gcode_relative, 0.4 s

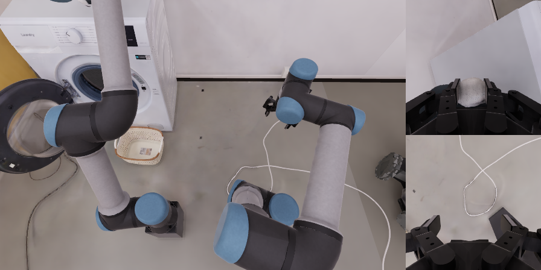R 334 -246 620, 2 -1 -100, -66 -75 0, 85. L 719 400 974, 65 -23 -72, -67 26 -69, 33. Camera -153 42 1373, 48 2 -87, 1 -100 -1

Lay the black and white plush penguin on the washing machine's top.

T2 G91 G1 X-0.7 Y1.1 Z0.0 A-0.2 B0.0 C0.3 S0.0
